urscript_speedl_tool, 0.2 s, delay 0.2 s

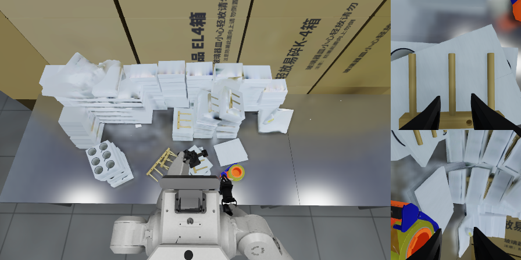R 162 1325 276, -7 37 93, 5 -92 38, 32. L -4 1387 400, 35 93 11, 33 -1 -94, 33. Camera 1501, -1 91 41, 100 1 0

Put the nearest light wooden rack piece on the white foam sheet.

speedl(in_tool([0.000, 0.000, 0.000, 0.00, 0.00, 0.00]), a=5) # right
rq_move(158) # right
speedl(in_tool([-0.046, -0.005, -0.151, 0.00, -0.01, 0.00]), a=5) # left
rq_move(158) # left
